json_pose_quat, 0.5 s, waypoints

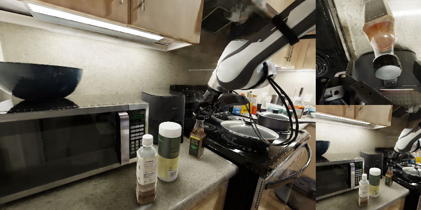R 667 -48 205, 42 -4 -91, 6 100 -1, 88. Camera 261 423 386, 85 -48 -21, -48 -88 5
{"arm": {"position": [0.667, -0.048, 0.205], "rotation": [0.213, 0.026, 0.977, -0.013], "gripper": 0.088}}

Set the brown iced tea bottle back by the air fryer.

{"arm": {"position": [0.671, -0.043, 0.200], "rotation": [0.213, 0.033, 0.976, -0.011]}}
